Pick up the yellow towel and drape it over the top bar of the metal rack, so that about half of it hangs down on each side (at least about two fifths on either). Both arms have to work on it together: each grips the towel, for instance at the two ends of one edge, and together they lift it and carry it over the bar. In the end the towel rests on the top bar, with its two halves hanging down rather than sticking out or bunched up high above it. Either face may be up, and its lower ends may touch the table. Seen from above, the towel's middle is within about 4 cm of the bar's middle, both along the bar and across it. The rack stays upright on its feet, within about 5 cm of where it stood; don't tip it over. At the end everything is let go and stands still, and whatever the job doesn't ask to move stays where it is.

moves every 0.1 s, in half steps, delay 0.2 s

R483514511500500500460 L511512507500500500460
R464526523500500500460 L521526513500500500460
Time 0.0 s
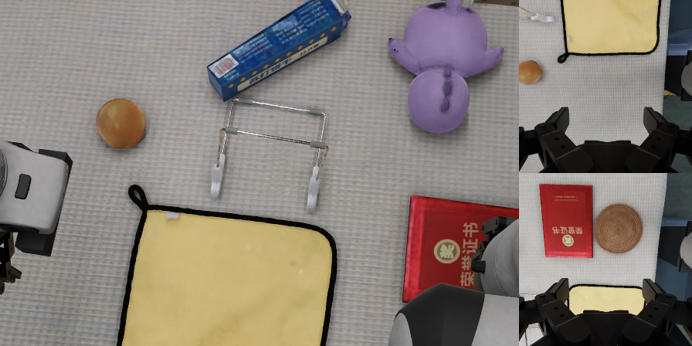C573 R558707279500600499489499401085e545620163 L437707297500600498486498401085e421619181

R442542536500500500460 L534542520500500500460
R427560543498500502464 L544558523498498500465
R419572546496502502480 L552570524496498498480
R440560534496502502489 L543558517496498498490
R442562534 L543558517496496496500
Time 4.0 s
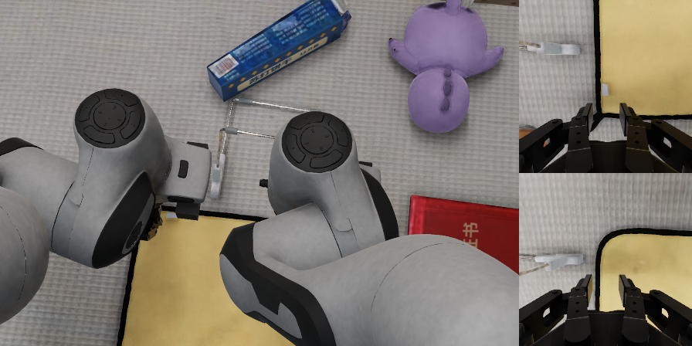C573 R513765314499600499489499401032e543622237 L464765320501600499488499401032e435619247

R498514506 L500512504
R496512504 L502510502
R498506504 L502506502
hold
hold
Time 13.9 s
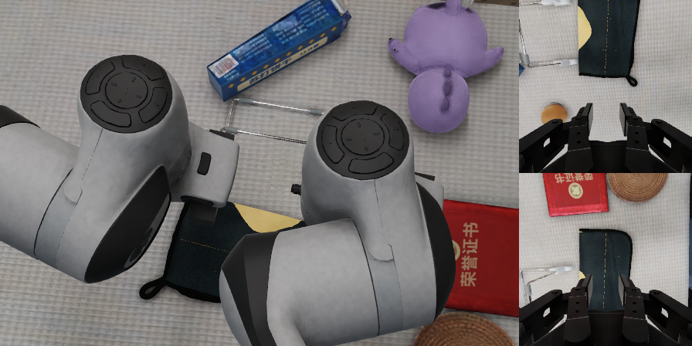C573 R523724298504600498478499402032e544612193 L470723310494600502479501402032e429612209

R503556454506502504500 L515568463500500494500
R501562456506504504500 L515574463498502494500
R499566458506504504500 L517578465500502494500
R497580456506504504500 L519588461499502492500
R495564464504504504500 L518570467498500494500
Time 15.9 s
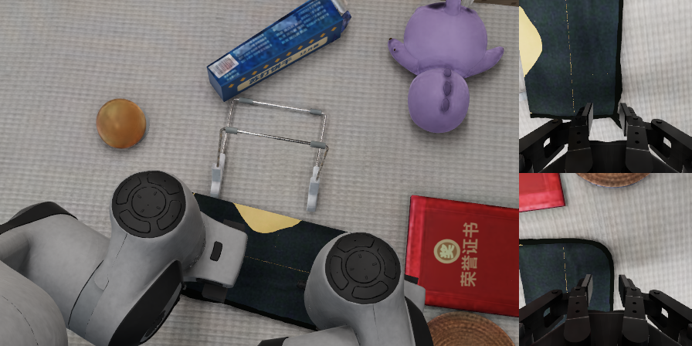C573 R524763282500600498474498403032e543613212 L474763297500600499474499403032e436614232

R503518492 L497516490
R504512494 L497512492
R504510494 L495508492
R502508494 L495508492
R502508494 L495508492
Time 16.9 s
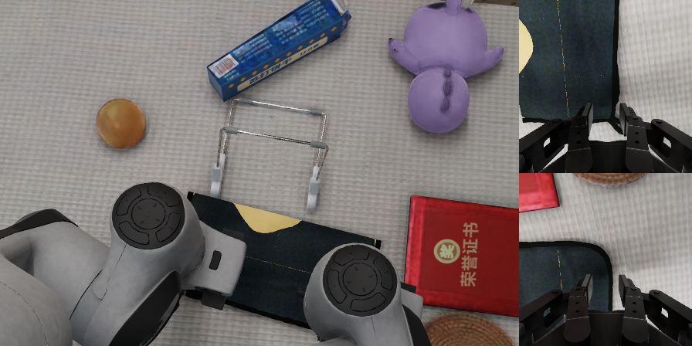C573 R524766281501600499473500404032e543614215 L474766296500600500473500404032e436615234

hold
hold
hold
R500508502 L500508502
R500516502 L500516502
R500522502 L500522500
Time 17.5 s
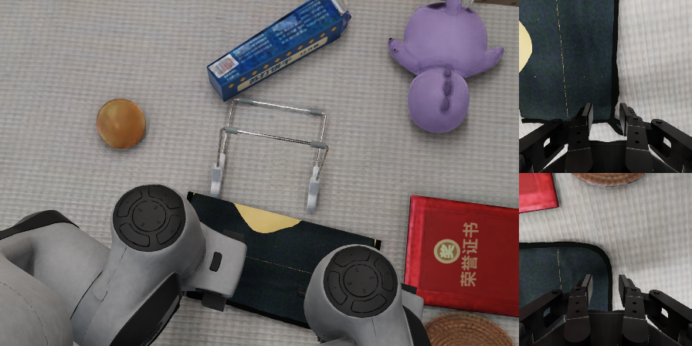C573 R524767281501600500473500404032e543614215 L474766295500600500473500404032e437615235

R500526500 L500524500
R500528498 L502524500
R500528500 L502522500
R500526502 L502522502
R500518504 L502516504
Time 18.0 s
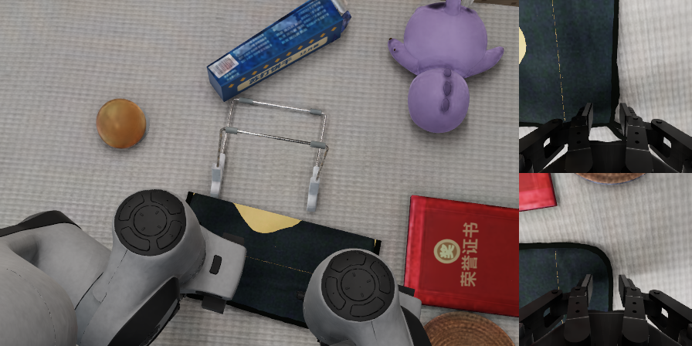C573 R524770281501600500474500404032e544615219 L474769295500600500473500404032e437616238

R500512506 L504508504
R501506508 L504504506
R501502508 L504500506
R503502510 L505498508
R503502510 L505498508
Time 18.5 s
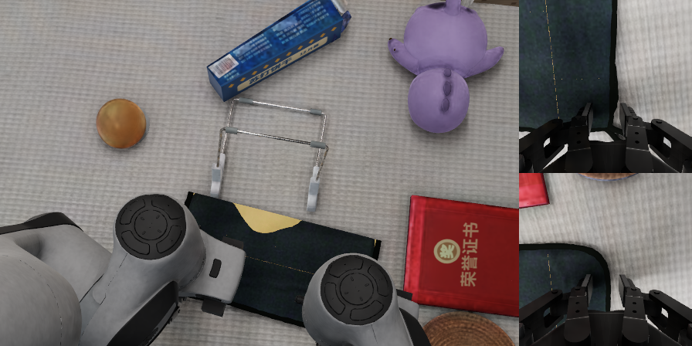C573 R524772280501600500474500404032e544616222 L474772294500600500473500404032e438617241

R501502508 L505498508
R498502506 L502498506
hold
hold
hold
hold
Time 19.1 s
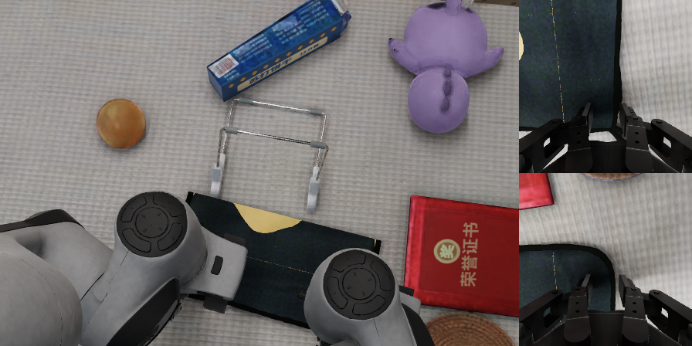C573 R525772281500600500473500404032e544616223 L474771296500600501473501404032e438617241

hold
hold
hold
hold
hold
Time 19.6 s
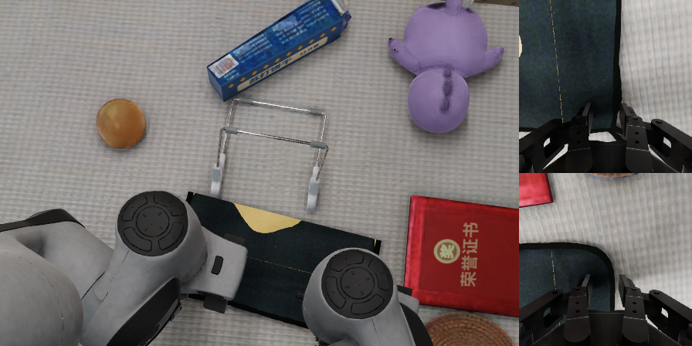C573 R524773281500600500473500404032e544616224 L474772295500600500473500404032e438617241

hold
R502496498 L500500498
R502494498 L500500496
R502494500 L500500496
R502494500 L500500496
R502494500 L500500496
R502494500 L500500496
R502494500 L500500496
R502494500 L500500496
R502494500 L500500496
R502494500 L500500496
R502494500 L500500496
R502494500 L498500496
R500494498 L498500496
R500496498
R500498496
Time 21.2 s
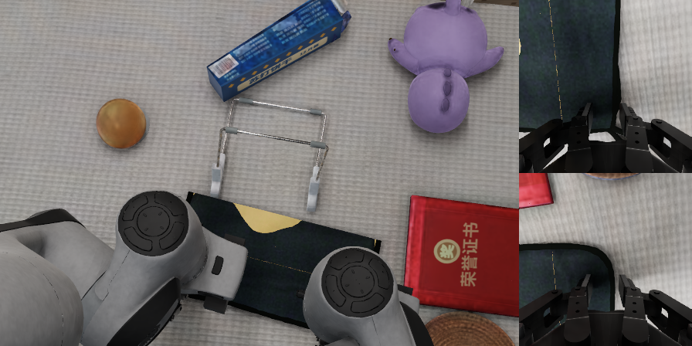C573 R524772281501600499473499404032e544616223 L474772295500600500473500404032e438617241

R500500496
R500502494
R500502494
R500502496
R502502496
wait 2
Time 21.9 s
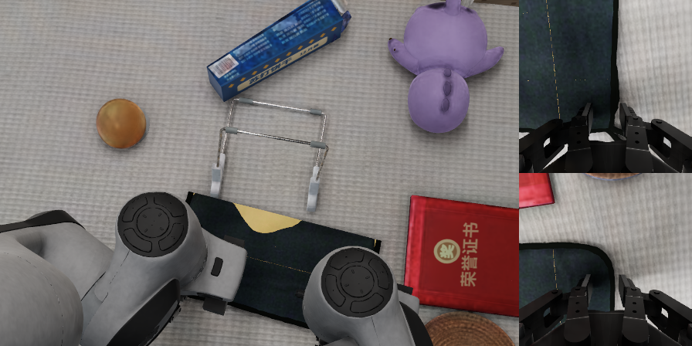C573 R524772281501600499474500404032e544616223 L474772295500600500473500404032e438617241

hold
hold
hold
R500500502502500502468 L500498500502500500468
R500502502502500502468 L500498500500500500468
R500502502502500502469 L500498500500500500470
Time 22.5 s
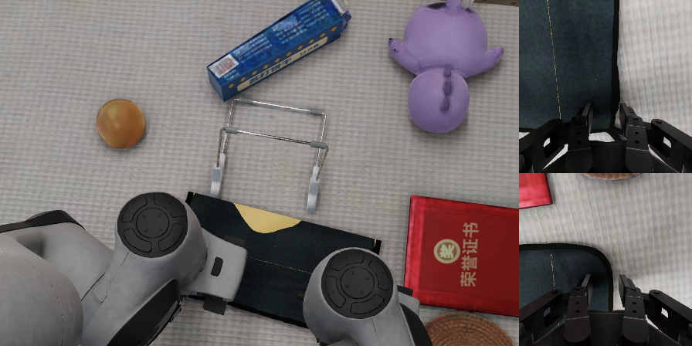C573 R524772281501600499474499404032e544616223 L474772295500600500473500404032e438617241

R500502500500500500485 L500498500500500500485
R502504498500500500491 L498498500500500500489
R502504500500500500491 L498498500500500500489
R502504500500500500491 L498498500500500500489
R502504500
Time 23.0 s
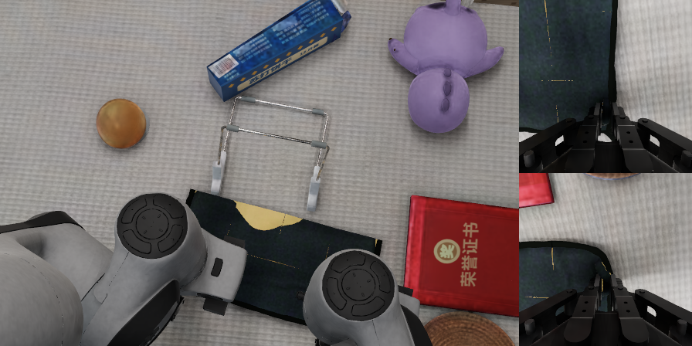C573 R524772281500600500474500403009e544616222 L474772295500600500473500404011e438617241

hold
hold
hold
hold
hold
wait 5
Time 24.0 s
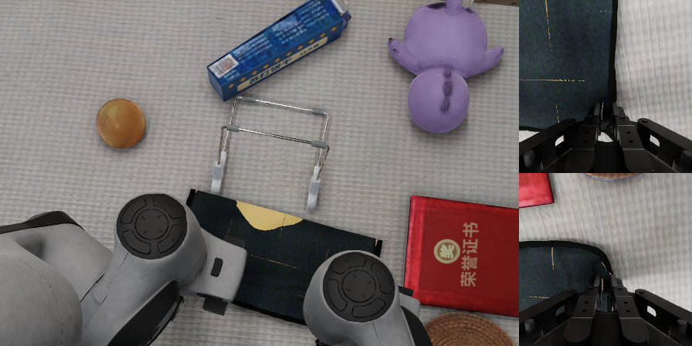C573 R524772281500600500474500403009e544616222 L474772295500600501473501404011e438617241

hold
hold
hold
hold
hold
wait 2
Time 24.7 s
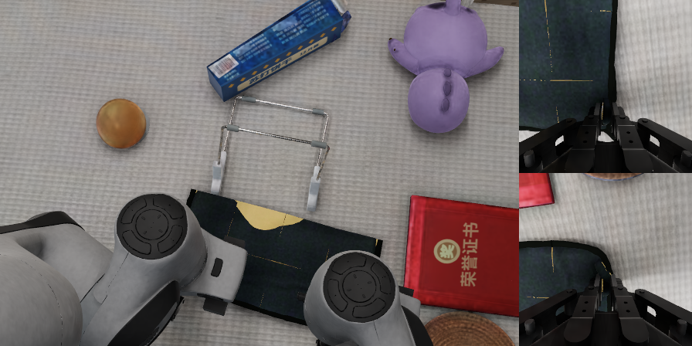C573 R524772281500600500474500403009e544616223 L474772295500600501473501404011e438617241

hold
hold
hold
hold
hold
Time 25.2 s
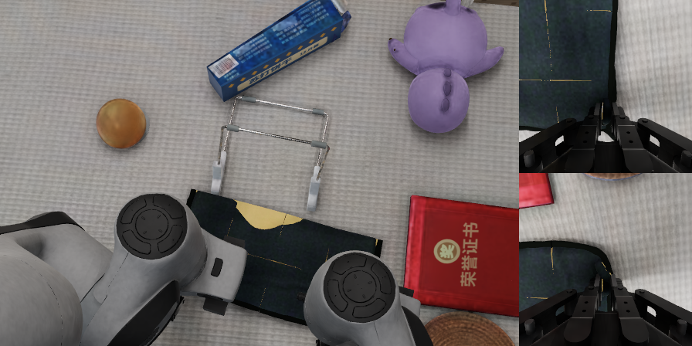C573 R524772281500600500474500403009e544616223 L474772295500600501474501404011e438617241

hold
hold
hold
hold
hold
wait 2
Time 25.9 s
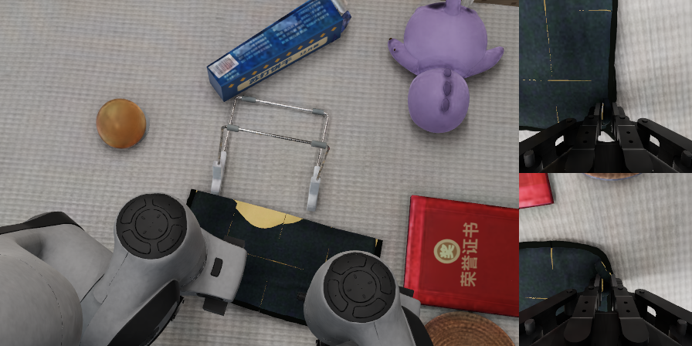C573 R524772281500600500474500403009e544616223 L474772295500600500473500404011e438617240

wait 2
R500490500 L500490500
R500480498 L500480498
R500460498 L500462500
R500442498 L500448500
R500424500 L500436502
R502410500 L502432504
R500402504506498500491 L502430506
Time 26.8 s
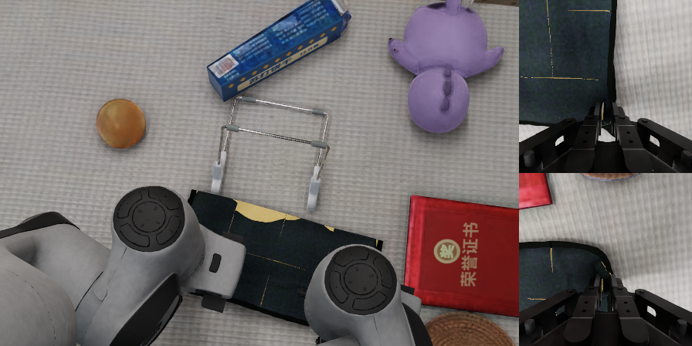C573 R524771281500600498473498404009e544615221 L474768295500600499474499403011e437615236

R500398504506498500491 L505430508
R500418500506496500491 L504450506
R502440498506496502491 L506468504
R502460494506496502491 L506486504
R501472490504496502491 L508496501
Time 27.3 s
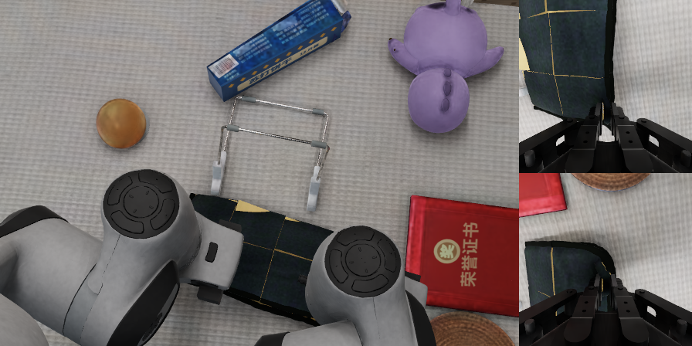C573 R525760283501600498472498404009e543613209 L473757296500600500474499403010e434613225

R501476488 L508498501
R501476488 L508498501
R501476490 L508498501
R502476494506498500491 L508498501
R502480496506498500491 L508498501
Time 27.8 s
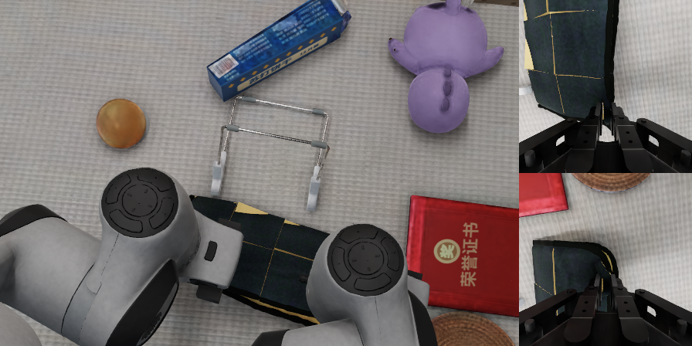C573 R524759282500600497473497404009e543612206 L473756296500600500474500403010e433612223

R500484498 L506498502
R498490500 L504498504
R496496502 L502498504
R496502502 L500498506
R496504502 L500498506
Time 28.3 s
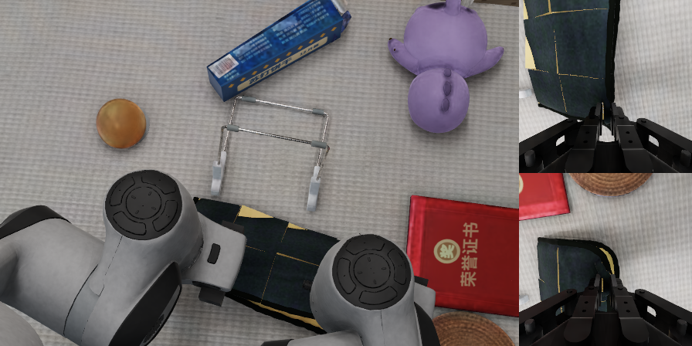C573 R525756281500600500473500404009e543612201 L474756295500600500473500404010e434612223

R496506502 L502498506
R496506502 L502498504
R498506502 L502498504
R498506502 L502500504
R498506502
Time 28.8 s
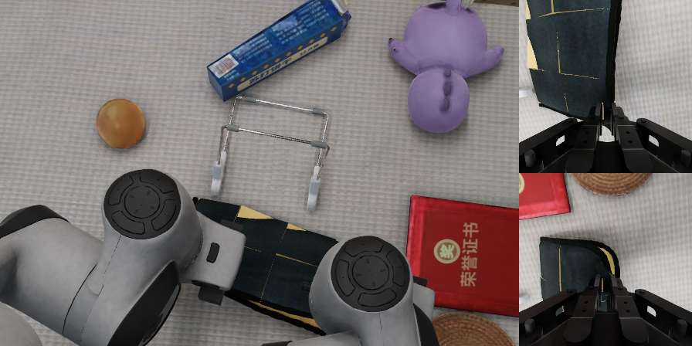C573 R525755281500600500474500404009e543612200 L474755296500600500473500404009e433612223

R498506502
R498506502
R498506502
R498504504
R498504504
R498502506
R498500506
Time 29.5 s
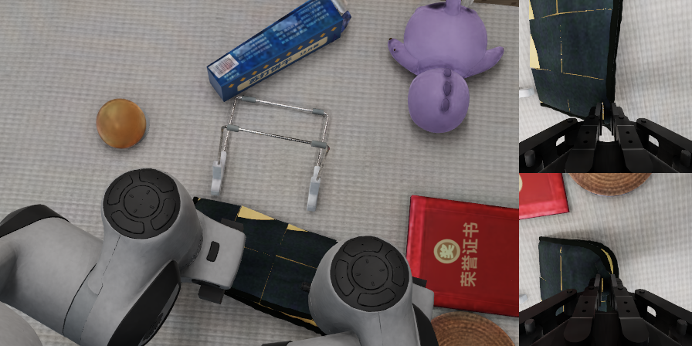C573 R525756281500600500474500403009e543612201 L474755296500600500473500404009e433612223

R499498508
R499498508
R500498506
R500498504
hold
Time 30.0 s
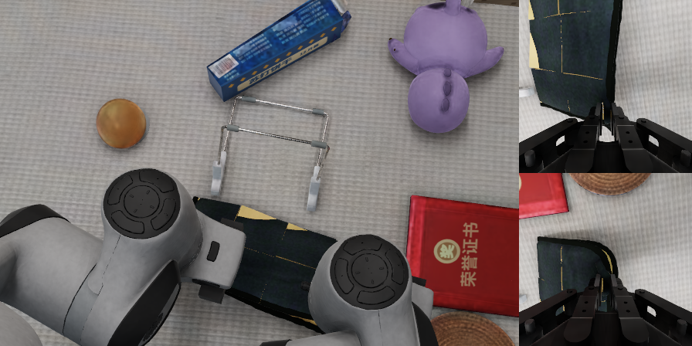C573 R525756281500600499474499404009e543612201 L474755296500600500474500404009e433612223

hold
hold
hold
hold
R498518496 L500518494
R495532492 L499532490
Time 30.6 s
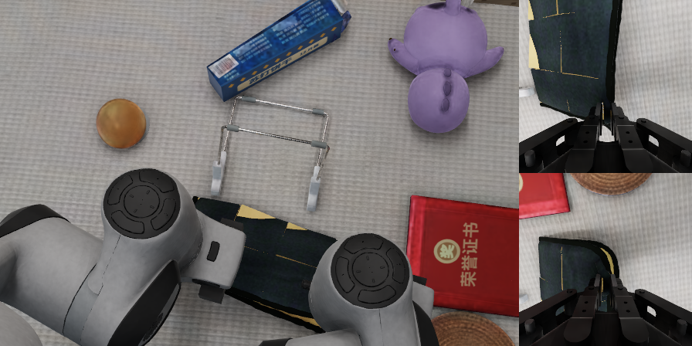C573 R525756281500600500474500404009e543612202 L474755296500600500474500404009e433612223

R495542486 L497544486
R497538484 L497540486
R501534484 L497540486
R501528486 L497534488
R501524488 L497530490
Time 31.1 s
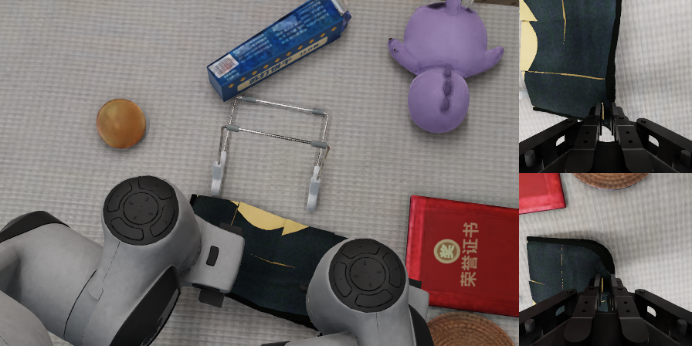C573 R524761281499600499474499403009e543612207 L474759295501600500475500403009e434613226

R501522488 L495528490
R501522488 L495526490
R501522488 L495526490
R501522488 L495526490
R501516488 L493520492
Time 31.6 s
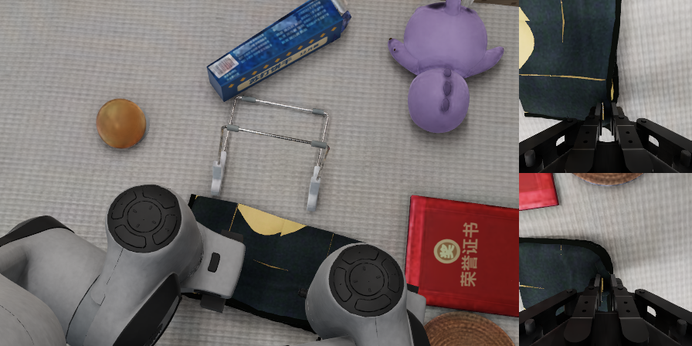C573 R524765280498600499474499403009e543613212 L474763294501600500475500403009e436614231

R501510490 L494516494
R501504492 L494512494
R504500494 L494508496
R504500494 L494506496
R502500494 L494506496
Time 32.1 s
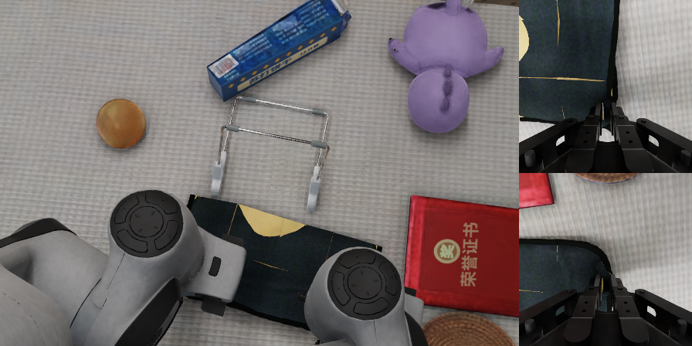C573 R524767280499600499475498403009e543614215 L474766294501600500474500403009e436614233

R501500492 L494506496
R502500494 L494506496
R504498496 L496504498
R504496498
R504496498
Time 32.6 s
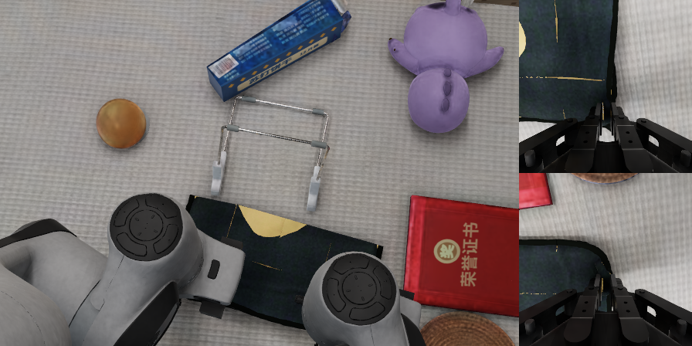C573 R523767279500600500474499403009e543614215 L474766293500600500473500404009e436614233

R504496498
R504496498
R504496500
R504496500
R504496500
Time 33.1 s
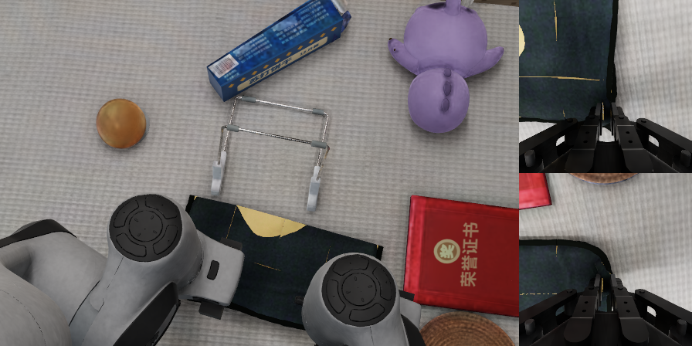C573 R524767279500600500474500403009e543614215 L474767293500600500473500404009e436614233

R502496500
R502496500
R502496500 L500498500500500500523
R502496500 L500498500500500500523
R502496498 L500498500500500500523
L500498500500500500512
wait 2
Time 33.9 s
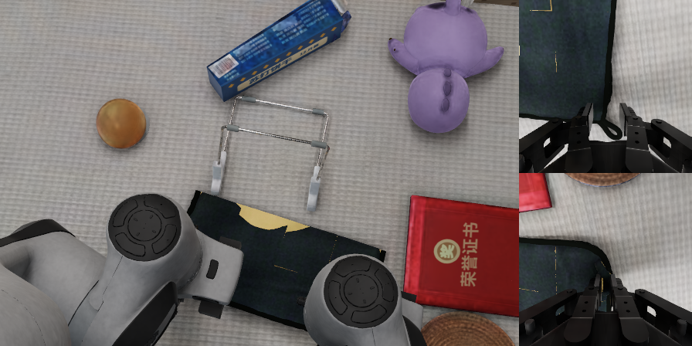C573 R524767279500600500473500404009e543613214 L473767293500600500474500403032e436614234

hold
hold
hold
hold
R496500502
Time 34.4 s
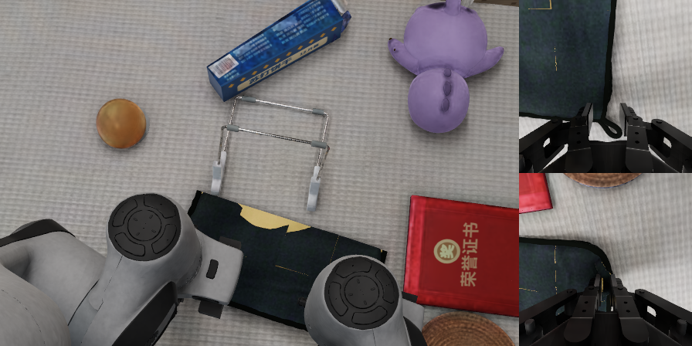C573 R524767278500600500473500404009e543613213 L473767293500600500474500403032e436614233

R496500502
R496500502
R496500502
R496500502
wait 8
R502490502 L502494506
R502480504 L503490510
R502472506 L503488512
R502472506 L503490512
R502472504 L503490510
R502474502 L501492510
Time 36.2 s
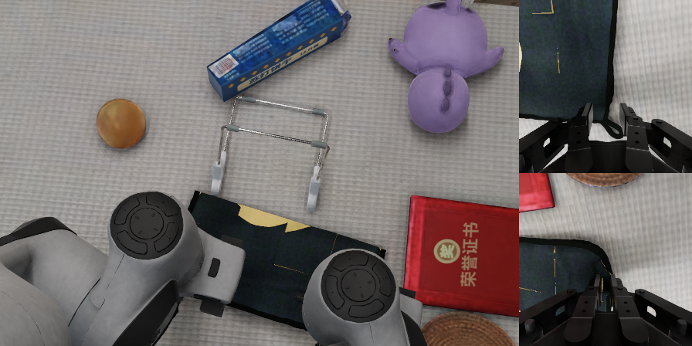C573 R524765279501600499474499404009e543613212 L474766294500600501474501404032e436614233

R502476502 L501492510
R502476502 L501492510
R502476502 L501490512
R502480500 L501492510
R502486500 L501494508
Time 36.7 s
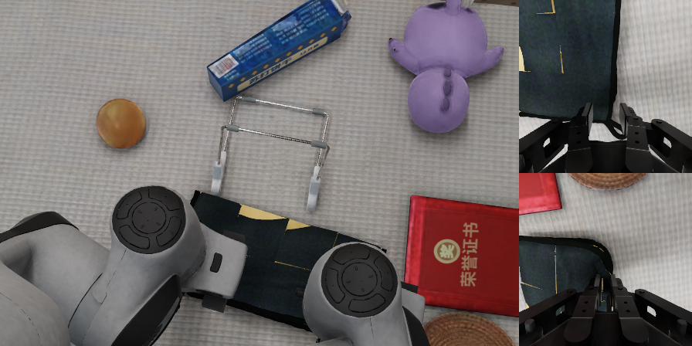C573 R524761280501600499474500404009e543612207 L474764295500600501474501404032e436614232

R502490498 L498496506
R502494498 L498498504
R502496498 L498500504
R502498498 L498500504
R502498498
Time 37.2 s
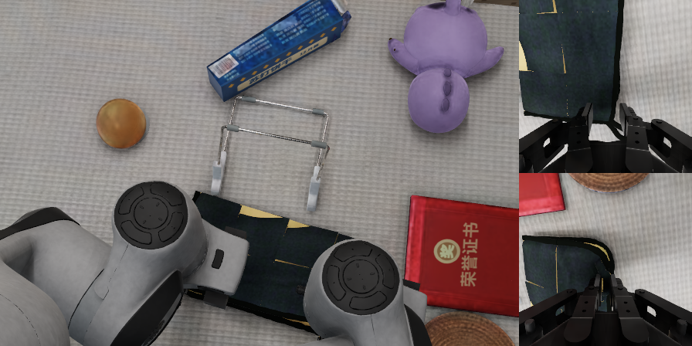C573 R524759280501600500474500404009e543612205 L475763296500600501474501404032e436614232

R502498496
R502498496
R502498496
R502500496
R502502496
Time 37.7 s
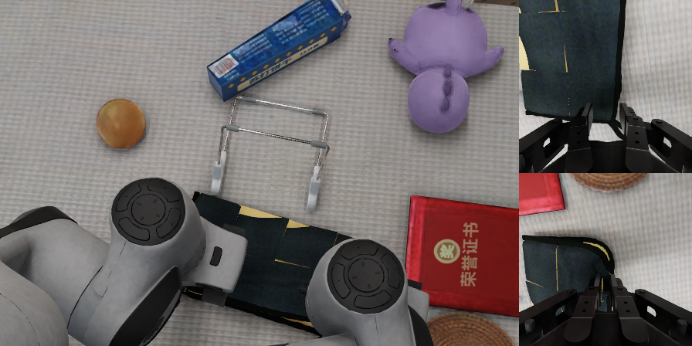C573 R524759281500600500474500404009e543612204 L474763296500600500474500404032e436614232

R502502496
hold
hold
hold
hold
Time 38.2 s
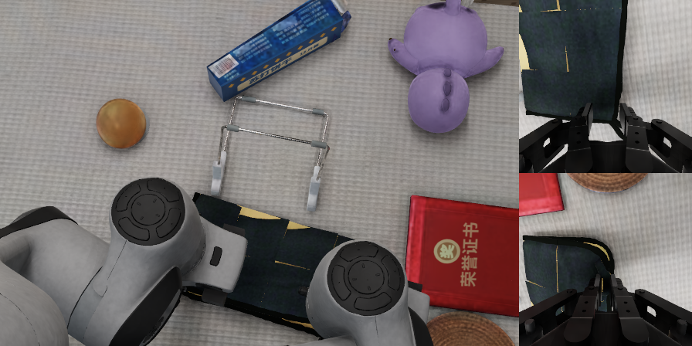C573 R524759280500600499474499404009e543612204 L474763296500600500474500404032e436614232

hold
L502506494
L503508490
L505510488500502500500
L505516488
L505522486500504500500
L505526486
L503524488
L503520492
L504516494
L504512496
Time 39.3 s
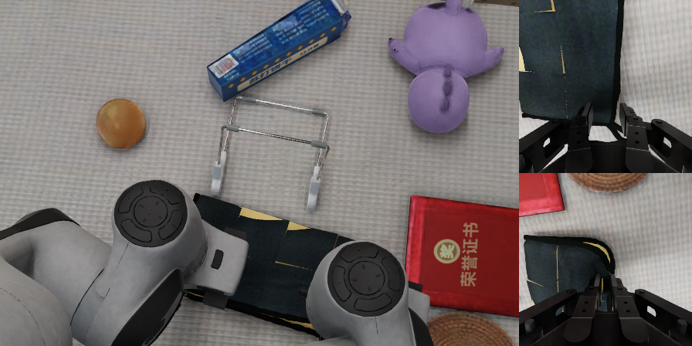C573 R524759280500600500474500404009e543612204 L475765295500600499473499404032e436614233

L504512496
L502510496
L502508496
L500504498
hold
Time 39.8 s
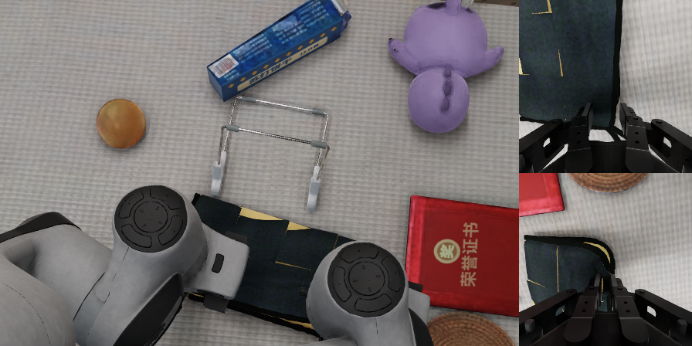C573 R524759280500600500474500404009e543612204 L475766295500600500472500404032e437615234

hold
hold
hold
L500498500500498500468
L500498500500498500468
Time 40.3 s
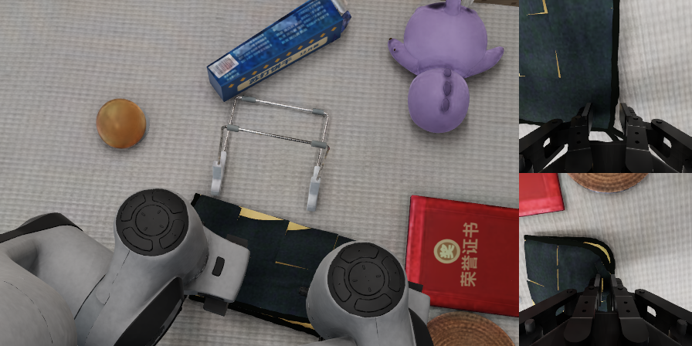C573 R524759280500600500474500404009e543612204 L475767295500600500471500404032e437615235

L500498500500500500470
L500498500500500500485
L498498502500500500491
L498498502500500500491
L498498502500500500491
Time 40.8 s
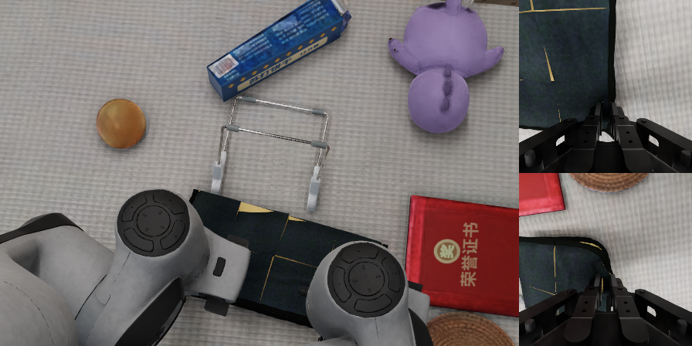C573 R524759280500600500474500403009e543612204 L475767294500600500471500404010e437615235

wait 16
R500488502 L498484502
R500476502 L498472504
R502458504 L496448504
R503440508 L496428504
R503430510502502500491 L496410504
R505424512 L496402502
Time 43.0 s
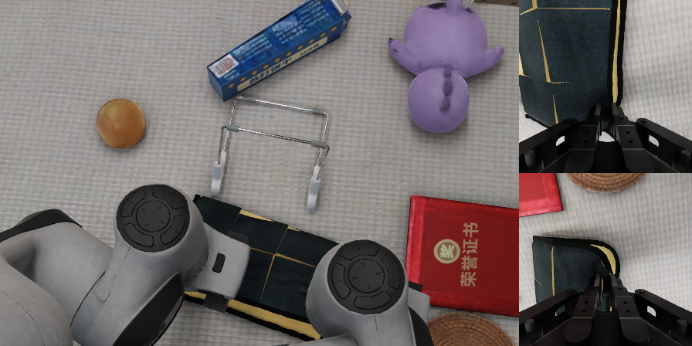C573 R524757280500600499473499404009e543612202 L475763295500600500471500404009e436614231

R507422512 L498398502
R507420512 L498398500
R507410516 L496398502
R507400518 L494400504
R506390522 L494400506
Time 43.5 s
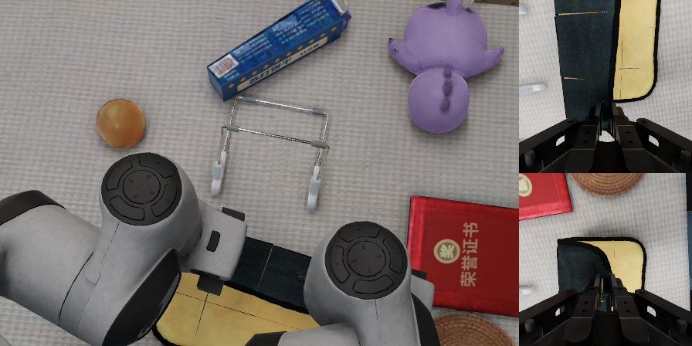C573 R523746282501600499472499404009e543612191 L474745298499600501471501404009e431612215

R506384524 L495402508
R506384528 L495402508498498496491
R508384529502496502491 L497404508
R510388533502494500491 L497404510498496496491
R511388537502492500491 L497406512498496498491
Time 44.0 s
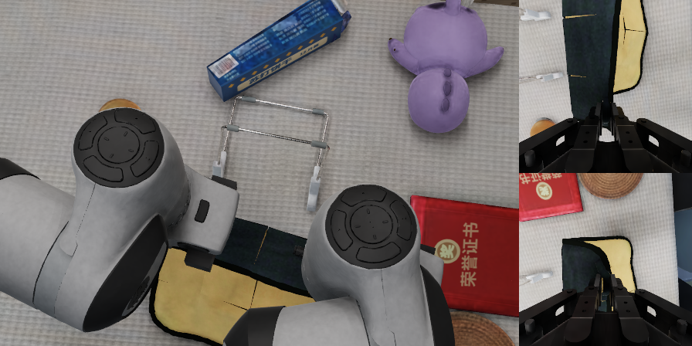C573 R521728285500600499471499404009e544614180 L472725301499600502473501404009e426613202

R513390541502490498491 L497406514498496498491
R513388547504488498491 L497406516498494498491
R518388551504488496491 L499408518498494498491
R520386555504488496491 L501408520498494500491
R522386557504488496491 L505408520498494500491
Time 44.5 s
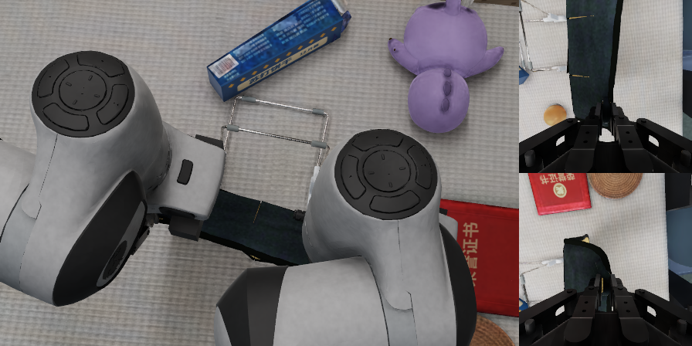C573 R520709289498600498474498403009e545615177 L470706304500600502477502403009e424614196

R522386561504488494491 L506406522498492500491
R525388564502488494491 L508404525498492502491
R525390570502488494491 L508404529498490502491
R526390578500490494491 L513402539498492502491
R528390584500492494491 L513402547496494504491
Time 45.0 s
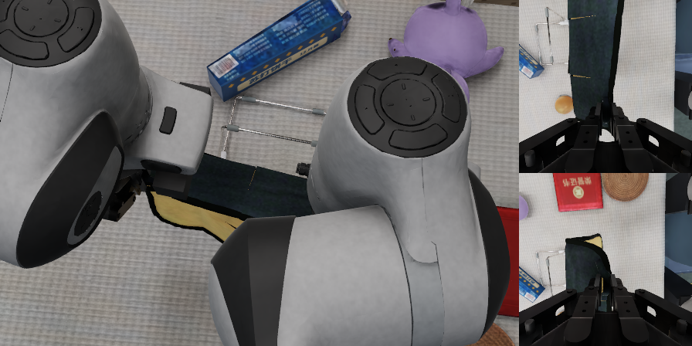C573 R520689295498600500480500402009e545614178 L469687308501600502480502402009e424614195

R527424572498494494491 L515438543496496504491
R524456558498494494491 L517474537494496504491
R523484544498496494491 L516504527494498504491
R523496534500496494491 L515518519494498504491
R522498530500496494491 L515518513494498504491
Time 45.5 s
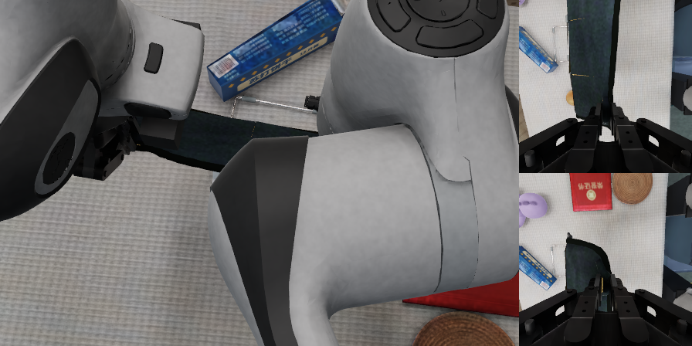C573 R520673302498600500482500402009e545613184 L469670312502600503483503401009e425613198

R522494528502496494491 L515514511496498504491
R520494525 L513510509
R515496519 L511508507
R511498511 L504504504
R506498504
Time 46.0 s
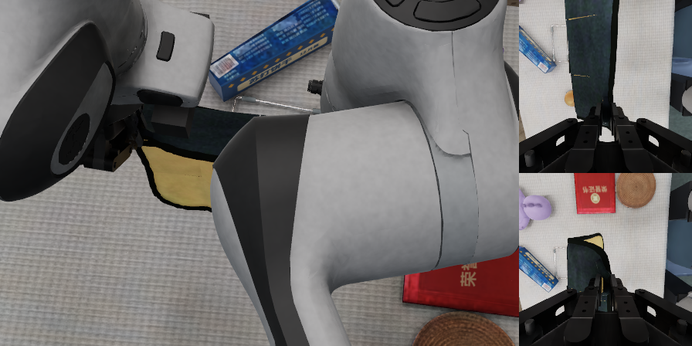C573 R522673305500600500484500401009e545613187 L471672314501600501484501401009e426613201

hold
R502500496 L496498496
R502500494 L496498496
R502500494 L496500496
R502500494 L496500496
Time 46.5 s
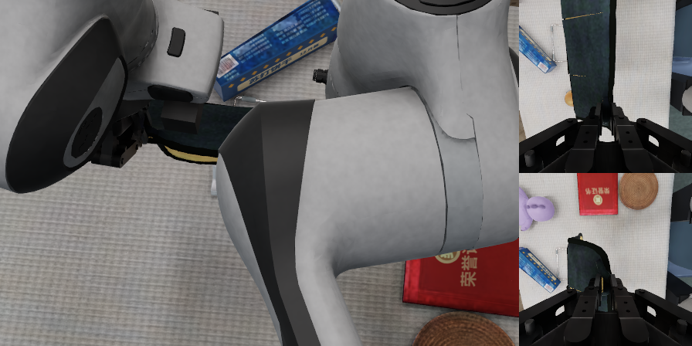C573 R523673307500600500484500401009e545612189 L472673314500600500484500401009e426613203

R502500496 L498500496
R502500496 L496500496
R502500496 L496500496
R502500496 L496500496
R502500496 L498500496
